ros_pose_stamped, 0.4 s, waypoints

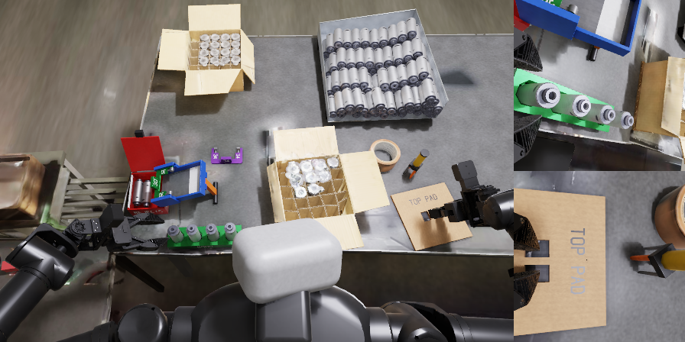R 391 -515 47, 33 9 -94, 25 -97 0, 22. L 304 317 109, 28 -71 -64, -93 -36 -1, 49. Camera -38 29 1153, 46 2 -89, 1 -100 -1
right_pose: {position: {x: 0.3909, y: -0.5146, z: 0.0470}, orientation: {x: -0.977, y: -0.126, z: -0.170, w: 0.022}}
right_gripper: {position: 0.0217}
left_pose: {position: {x: 0.3043, y: 0.3169, z: 0.1094}, orientation: {x: 0.746, y: -0.515, z: 0.350, w: 0.237}}
left_gripper: {position: 0.0490}

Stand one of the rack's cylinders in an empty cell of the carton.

right_pose: {position: {x: 0.3912, y: -0.5138, z: 0.0473}, orientation: {x: -0.977, y: -0.126, z: -0.170, w: 0.022}}
right_gripper: {position: 0.0206}
left_pose: {position: {x: 0.3088, y: 0.2959, z: 0.0939}, orientation: {x: 0.744, y: -0.517, z: 0.348, w: 0.242}}
left_gripper: {position: 0.0068}
